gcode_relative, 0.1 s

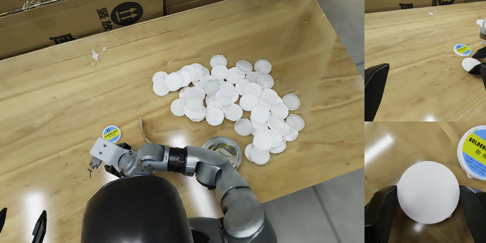R 266 109 12, 44 45 -78, 74 -68 2, 54. L 152 286 164, 91 -33 -24, -33 -94 4, 82. Camera 65 -40 763, 32 -9 -94, -26 -97 0

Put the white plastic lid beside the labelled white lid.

T1 G91 G1 X-0.1 Y0.1 Z0.4 A0.0 B0.0 C0.0 S50.5
